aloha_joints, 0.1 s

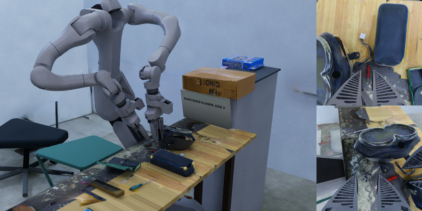R joints -131 -45 -9 -149 -5 -57 27, 230 -110 60, 32 39 -86, 83 -56 6, 56. L joints -3 -15 122 -82 -174 3 63, 326 -158 92, 9 6 -99, -23 -97 -8, 28. Camera 882 -1666 849, -33 88 -34, 94 35 0
[-0.051, -0.255, 2.127, -1.438, -3.043, 0.058, 1.100, 0.23, -2.278, -0.781, -0.165, -2.609, -0.084, -0.996, 0.469, 0.47]

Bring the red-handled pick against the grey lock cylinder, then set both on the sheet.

[-0.041, -0.255, 2.137, -1.437, -3.041, 0.047, 1.095, 0.23, -2.278, -0.781, -0.165, -2.609, -0.084, -0.996, 0.469, 0.47]
